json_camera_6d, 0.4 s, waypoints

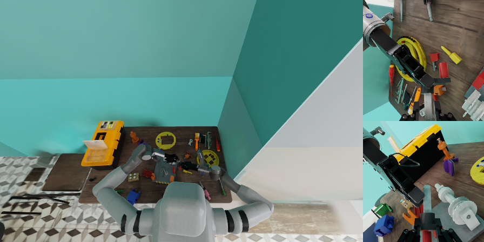R -4 327 1042, -93 -12 34, 36 -21 91, 22. L -37 295 1028, 69 40 60, -69 60 40, 22. Camera 1192, -1 -64 -77
{"right": {"position": [-0.004, 0.327, 1.042], "rotation": [0.042, -0.971, -0.237, 0.358, -0.207, 0.910], "gripper": 0.022}, "left": {"position": [-0.037, 0.295, 1.028], "rotation": [0.201, 0.695, -0.690, -0.694, 0.598, 0.400], "gripper": 0.022}}

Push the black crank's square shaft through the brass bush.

{"right": {"position": [-0.002, 0.335, 1.042], "rotation": [-0.007, -0.963, -0.268, 0.353, -0.253, 0.901], "gripper": 0.000}, "left": {"position": [-0.069, 0.276, 1.003], "rotation": [0.203, 0.702, -0.683, -0.697, 0.594, 0.403], "gripper": 0.022}}
